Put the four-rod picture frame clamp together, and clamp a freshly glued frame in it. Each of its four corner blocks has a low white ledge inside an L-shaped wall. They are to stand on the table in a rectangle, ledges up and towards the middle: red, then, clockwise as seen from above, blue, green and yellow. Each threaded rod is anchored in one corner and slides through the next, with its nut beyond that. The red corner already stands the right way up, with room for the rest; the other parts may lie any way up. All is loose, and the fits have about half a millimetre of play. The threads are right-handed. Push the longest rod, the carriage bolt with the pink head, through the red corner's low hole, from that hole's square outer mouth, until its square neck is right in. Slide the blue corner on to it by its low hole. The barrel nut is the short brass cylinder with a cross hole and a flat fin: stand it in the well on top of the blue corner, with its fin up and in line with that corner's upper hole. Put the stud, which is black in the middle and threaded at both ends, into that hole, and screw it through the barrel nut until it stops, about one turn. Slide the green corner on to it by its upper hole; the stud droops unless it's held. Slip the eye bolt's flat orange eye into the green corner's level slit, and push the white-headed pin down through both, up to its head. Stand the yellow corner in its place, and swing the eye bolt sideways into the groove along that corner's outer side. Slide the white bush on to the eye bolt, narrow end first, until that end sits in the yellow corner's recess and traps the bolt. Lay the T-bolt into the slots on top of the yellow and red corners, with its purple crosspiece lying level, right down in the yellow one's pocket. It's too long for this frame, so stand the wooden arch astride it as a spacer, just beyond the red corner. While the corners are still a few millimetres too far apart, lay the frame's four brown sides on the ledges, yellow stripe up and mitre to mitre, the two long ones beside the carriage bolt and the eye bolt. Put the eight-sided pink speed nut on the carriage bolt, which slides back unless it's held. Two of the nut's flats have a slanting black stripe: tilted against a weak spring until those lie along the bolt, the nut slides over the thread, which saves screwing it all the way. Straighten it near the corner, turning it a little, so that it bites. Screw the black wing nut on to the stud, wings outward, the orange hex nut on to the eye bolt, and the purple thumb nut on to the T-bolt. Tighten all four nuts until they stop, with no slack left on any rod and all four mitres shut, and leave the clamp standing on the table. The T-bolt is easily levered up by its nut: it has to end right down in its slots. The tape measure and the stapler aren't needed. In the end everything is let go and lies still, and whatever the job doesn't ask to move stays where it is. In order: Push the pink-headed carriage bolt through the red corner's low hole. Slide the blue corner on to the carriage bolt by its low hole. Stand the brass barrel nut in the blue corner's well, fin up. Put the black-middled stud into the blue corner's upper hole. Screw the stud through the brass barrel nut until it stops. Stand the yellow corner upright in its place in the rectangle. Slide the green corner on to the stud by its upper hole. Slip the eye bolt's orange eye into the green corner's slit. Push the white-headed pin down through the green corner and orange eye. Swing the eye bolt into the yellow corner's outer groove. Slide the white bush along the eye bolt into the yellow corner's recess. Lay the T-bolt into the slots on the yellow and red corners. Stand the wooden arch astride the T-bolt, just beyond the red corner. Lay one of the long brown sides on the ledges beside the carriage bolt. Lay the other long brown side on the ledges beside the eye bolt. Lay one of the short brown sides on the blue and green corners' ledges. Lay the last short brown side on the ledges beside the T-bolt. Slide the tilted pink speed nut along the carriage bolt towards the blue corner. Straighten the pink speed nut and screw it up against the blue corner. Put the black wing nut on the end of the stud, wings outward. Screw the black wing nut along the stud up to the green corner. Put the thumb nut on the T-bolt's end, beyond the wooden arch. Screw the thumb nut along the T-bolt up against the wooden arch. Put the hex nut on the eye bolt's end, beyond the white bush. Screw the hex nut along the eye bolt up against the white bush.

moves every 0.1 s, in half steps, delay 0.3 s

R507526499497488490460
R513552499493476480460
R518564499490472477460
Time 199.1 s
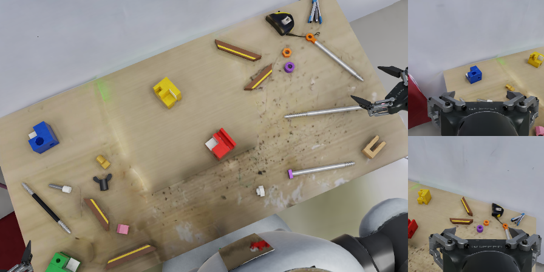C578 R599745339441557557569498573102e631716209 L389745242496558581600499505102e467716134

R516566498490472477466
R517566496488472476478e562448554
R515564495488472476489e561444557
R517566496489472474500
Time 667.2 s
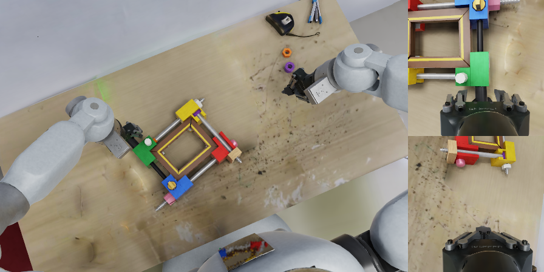C578 R556779341465593514444467576000e650665288 L451801309516599499427511432056e404675242

L499500497488500514500
L493500497494498508500
hold
hold
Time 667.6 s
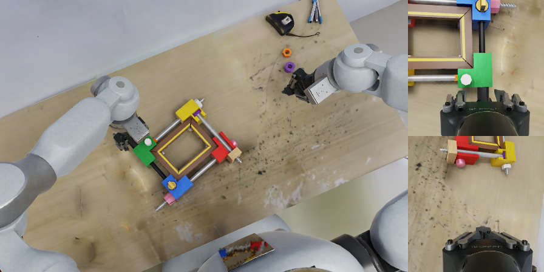C578 R556779341465593514444467576000e650665288 L451801309500599485427489432056e413675254

hold
hold
hold
hold
hold
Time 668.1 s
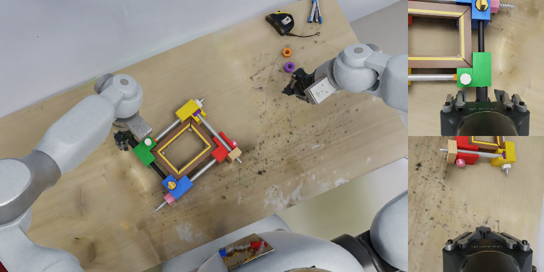C578 R556779341465593514444467576000e650665288 L451801309498599484428487432056e415676256

L497500503493500506500
L493502506489500511500
L498502510484500517500
L493504501477500525500
L500502504477500525500
L497502501479498526500
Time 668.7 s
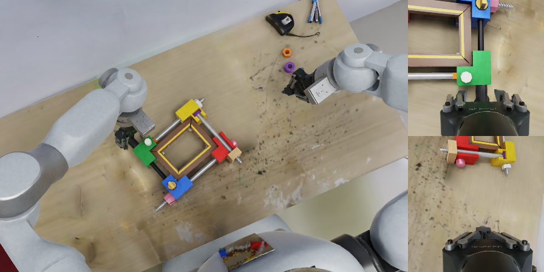C578 R556779341465593514444467576000e650665288 L449801309492597477429478433056e420677260

L498500499483498521500e579514539
L505500498487498516500e566508529
L495498502495500511500
hold
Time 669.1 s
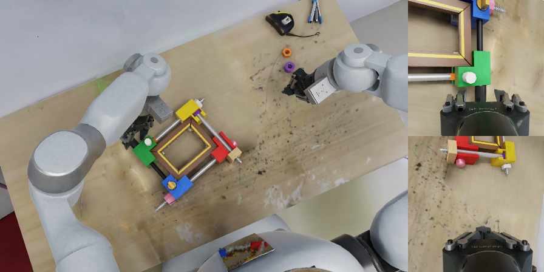C578 R556779341465593514444467576000e650665288 L450801309475589461435455439056e436681270

L500502500500500500461
L502500501500500500461
L502500501500500500473
L502500501500500500491
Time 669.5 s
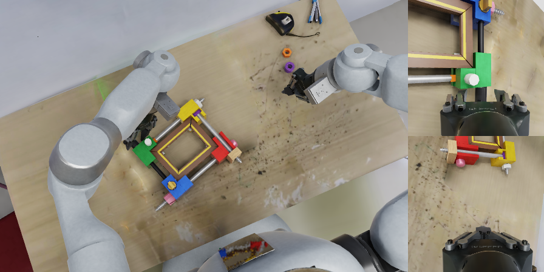C578 R556779341465593514444467576000e650665288 L450801308470586458438449440050e443682273

L502502501500500500493
L502502501500500500493
L502500501500500500493
L505498498505500493490
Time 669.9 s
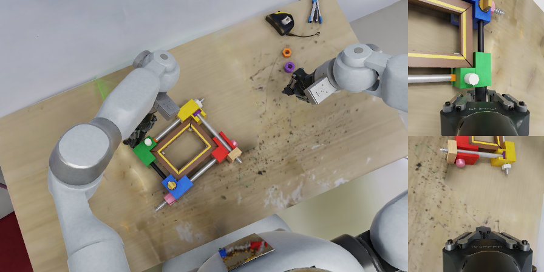C578 R556779341465593514444467576000e650665288 L450801308470586458438449440024e443682273

L511498494512500487490
L511498494517502479504
L512498492521504474500
L510498491524502473490e413456454
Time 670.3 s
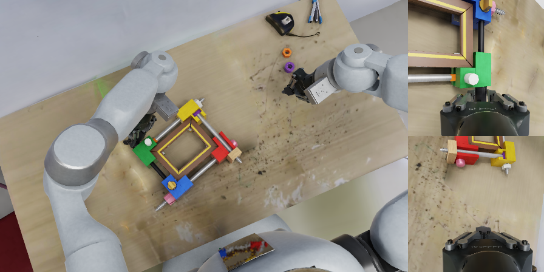C578 R556779341465593514444467576000e650665288 L450801308473588460437453438024e440681272

L511500494525502471490e420466448
L509500493522504472504
L507500492522504472500
L507500494524502473490
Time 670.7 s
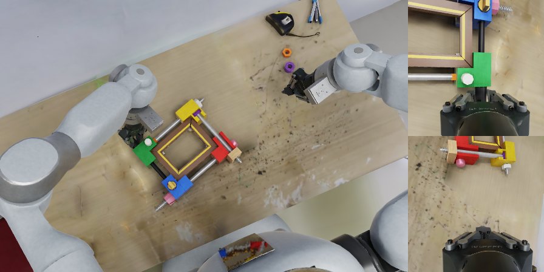C578 R556779341465593514444467576000e650665288 L450801309489597477431476432024e423673263

L507500494524500473490
L504502495524502473504
L502502494524502473500e451516419
L502502496524500473490e458520418
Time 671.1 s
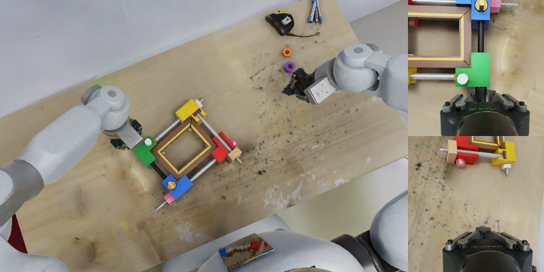C578 R556779341465593514444467576000e650665288 L451801309509599495428503431024e408670250

L500504496524500473490
L497504497524500473504
L495506496524500473500
L493508497523500475490
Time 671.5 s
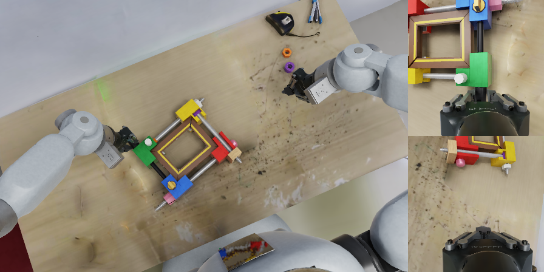C578 R556779341465593514444467576000e650665288 L451800309529595513431530434024e399672234

L491508496521498474490
L488510497521498474504
L486512497522498477500
L488510497522498477490
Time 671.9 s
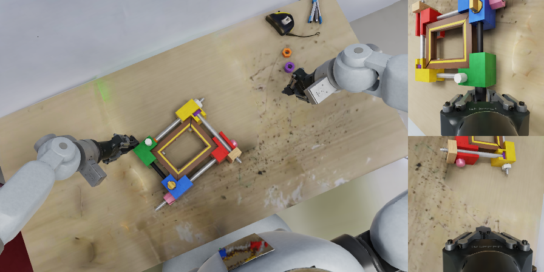C578 R556779341465593514444467576000e650665288 L451800309546584528438553442024e395675223

L488510497522498477490
L494504500518498483504
L497500501512500487500
L499500502507500494532
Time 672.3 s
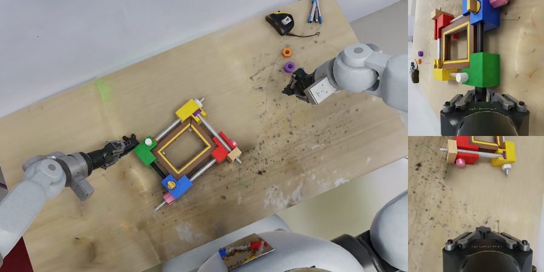C578 R556779341465593514444467576000e650665288 L452800309563564544454576455024e395681217

L497502501503500499532
L502500501500500500523
L502500501500500500507
L504498502
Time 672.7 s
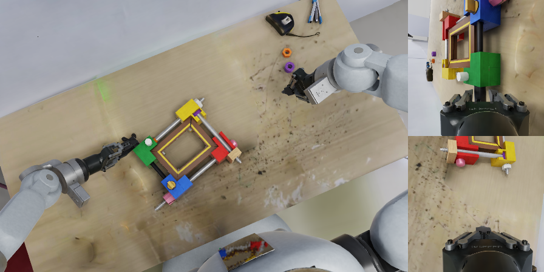C578 R556779341465593514444467576000e650665288 L451800309567556548460583461032e396685216

L504496502
L504498502
hold
L507492503496500505500
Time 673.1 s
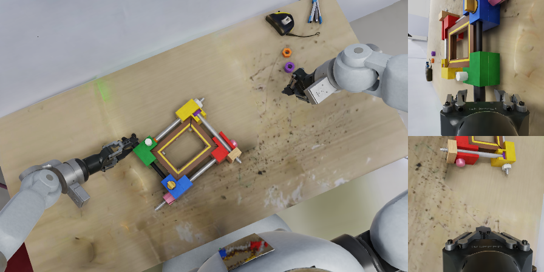C578 R556779341465593514444467576000e650665288 L451800309567556549460583461056e396685216

L512488503489500511500
L516484504484502517500
L514490503480502522500
L512492503478502521500
L509496499478502523500
L508498501478502523500
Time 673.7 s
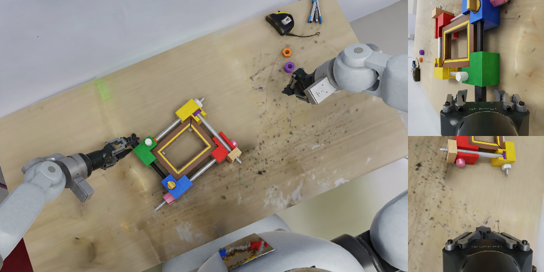C578 R556779341465593514444467576000e650665288 L451800310560568542451573452056e395681216

L510496502478502523500
L506498502478502523500
L506498502478502523500
L502500501479502524500e519500549
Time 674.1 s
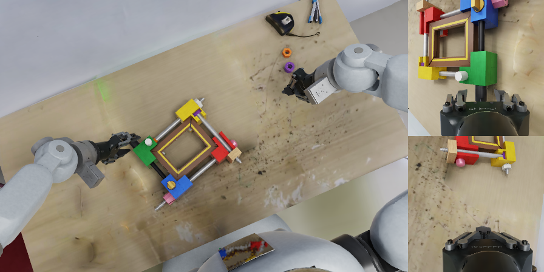C578 R556779341465593514444467576000e650665288 L451800310548582531441556442056e395676221

L503500503479502524500e524504551
L504500506478502523500
L501498509477502525500
L495500507479500526500
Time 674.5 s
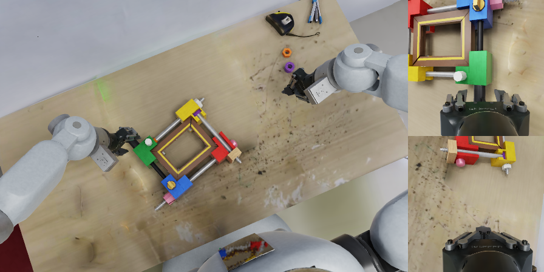C578 R556779341465593514444467576000e650665288 L450800309531594515432533434056e398674231

L496502505479500526500
L497502503477500525500
L498500504477500525500
L497500501483500521500e547516543
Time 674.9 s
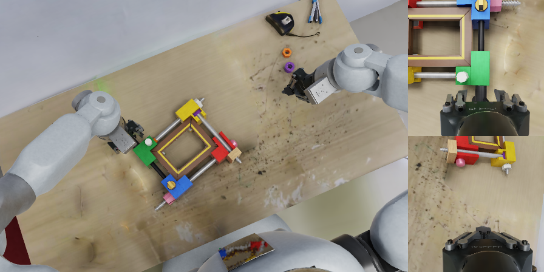C578 R556779341465593514444467576000e650665288 L450801309511599495428504431056e407674247

L501500498488500514500e534514529
L501502498495500507500
hold
hold
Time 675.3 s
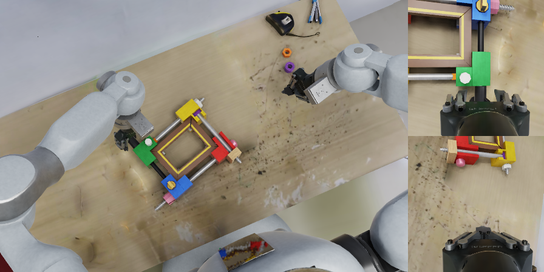C578 R556779341465593514444467576000e650665288 L450801309495598480429482432056e417676258

hold
hold
L498500504496500505500
L496500505492500510500
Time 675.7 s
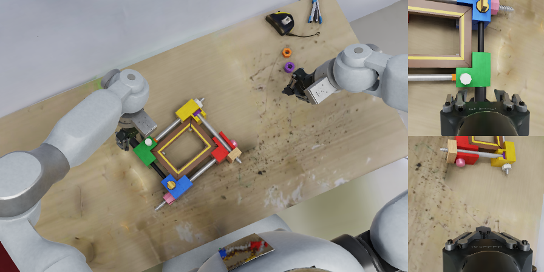C578 R556779341465593514444467576000e650665288 L450801309493597479429480432056e419677260

L498502506485500515500
L495504502481500520500
L499502502481500520500
L496502498480500522500e583514545
L501500498484500517500e572508536
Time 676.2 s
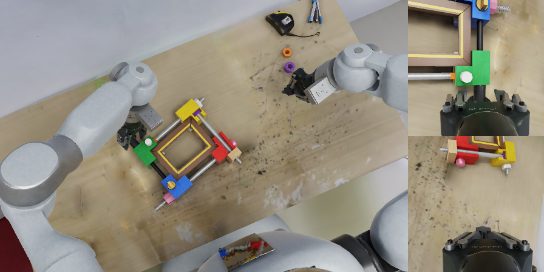C578 R556779341465593514444467576000e650665288 L450801309486595473431471434056e424678264

L502498501490500513500
L496500498495500507500
hold
L500500500500500500495
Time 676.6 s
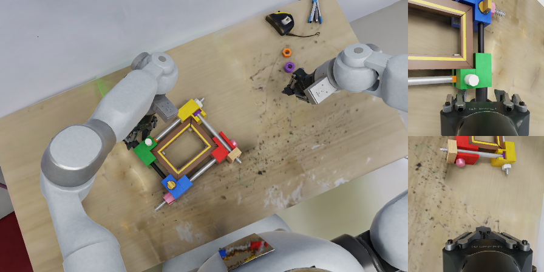C578 R556779341465593514444467576000e650665288 L450801308472587460436452440056e441681272

L500500500500500500495
L501500498500500500490
L501500498500500500490
L500500500500500500490
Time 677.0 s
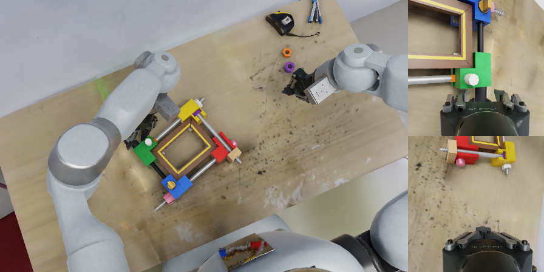C578 R556779341465593514444467576000e650665288 L450801308470586459437450441053e443682273

L500500500500500500490
L500500500500500500490
L499500502500500500490
L500500500500500500490
